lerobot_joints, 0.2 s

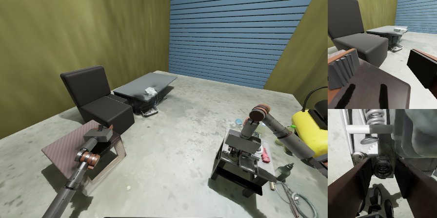R joints -58 41 73 -106 62 117 69, 549 -429 40, -1 0 -100, -50 -86 1, 32. L joints -88 -95 91 -107 28 29 -24, 752 429 53, 98 1 -22, 0 -100 0, 72. Torso joints 0. Base. Camera 147 0 638, 82 0 -57, 0 -100 0
{"right_j1.pos": -57.5, "right_j2.pos": 40.6, "right_j3.pos": 72.9, "right_j4.pos": -105.9, "right_j5.pos": 62.0, "right_j6.pos": 117.0, "right_j7.pos": 69.4, "right_grip.pos": 45, "left_j1.pos": -87.9, "left_j2.pos": -95.4, "left_j3.pos": 90.5, "left_j4.pos": -106.5, "left_j5.pos": 28.2, "left_j6.pos": 29.1, "left_j7.pos": -24.0, "left_grip.pos": 100, "t1.pos": 0.0, "forward.pos": 0.0, "left.pos": 0.0, "turn_left.pos": 0.0}

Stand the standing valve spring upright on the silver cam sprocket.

{"right_j1.pos": -55.6, "right_j2.pos": 40.4, "right_j3.pos": 73.2, "right_j4.pos": -106.1, "right_j5.pos": 63.6, "right_j6.pos": 119.6, "right_j7.pos": 70.0, "right_grip.pos": 47, "left_j1.pos": -87.9, "left_j2.pos": -95.4, "left_j3.pos": 90.5, "left_j4.pos": -106.5, "left_j5.pos": 28.2, "left_j6.pos": 29.1, "left_j7.pos": -24.0, "left_grip.pos": 100, "t1.pos": 0.0, "forward.pos": 0.0, "left.pos": 0.0, "turn_left.pos": 0.0}
